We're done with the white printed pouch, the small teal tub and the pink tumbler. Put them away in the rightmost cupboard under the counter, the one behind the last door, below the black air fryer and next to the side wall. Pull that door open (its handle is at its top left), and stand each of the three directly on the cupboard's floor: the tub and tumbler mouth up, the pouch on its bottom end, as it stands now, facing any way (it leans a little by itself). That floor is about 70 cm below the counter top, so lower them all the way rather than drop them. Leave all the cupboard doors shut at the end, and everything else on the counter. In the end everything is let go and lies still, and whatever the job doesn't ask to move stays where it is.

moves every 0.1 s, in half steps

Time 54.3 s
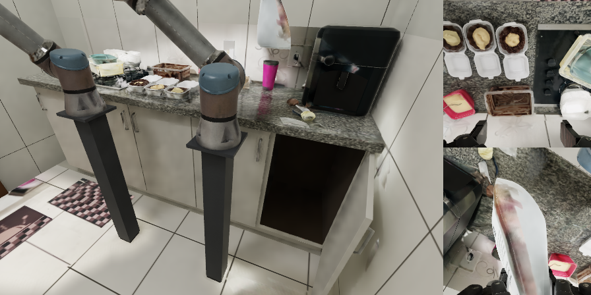C533 R543489473507577563402518490045 L380493555520587545407502538088

R539432425504486499490
R527452446502490499490
R518468462502494499490
R512480479
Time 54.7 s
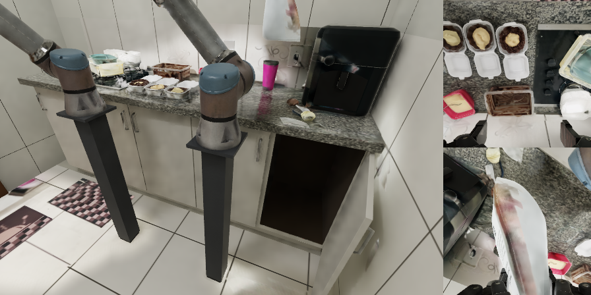C533 R546483466505577564403518485045 L380493555520587545407502538088

R507490489
R504494494
R503496497
hold
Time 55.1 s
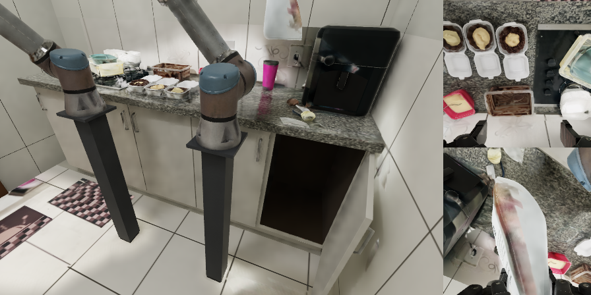C533 R547482465505577564403518485045 L380493555520587545407502538088

hold
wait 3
R508508493
R536524470497500499490
R575554435
